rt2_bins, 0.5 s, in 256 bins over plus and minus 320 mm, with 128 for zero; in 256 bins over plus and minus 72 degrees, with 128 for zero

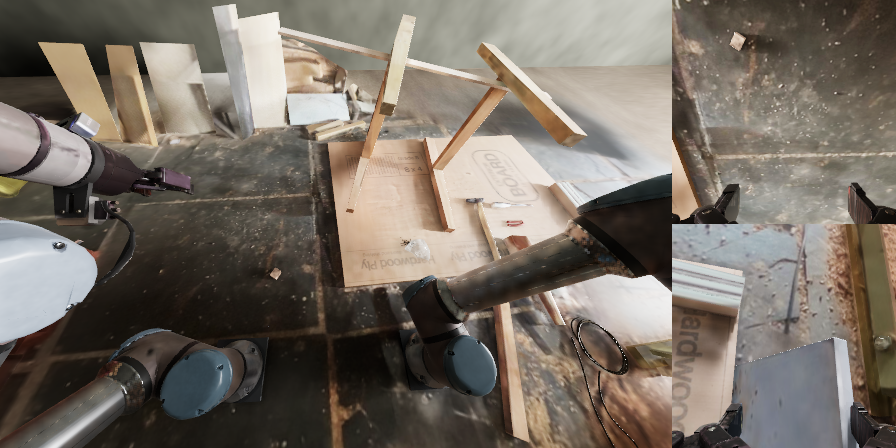R 243 -1041 209, -26 -30 -92, -96 -5 29, 88. L 372 365 435, 46 -1 -89, -1 100 -1, 88. Camera 71 16 771, 51 -5 -86, -5 -100 3

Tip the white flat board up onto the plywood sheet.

0 140 129 129 126 134 129 0 128 128 128 128 128 128 0
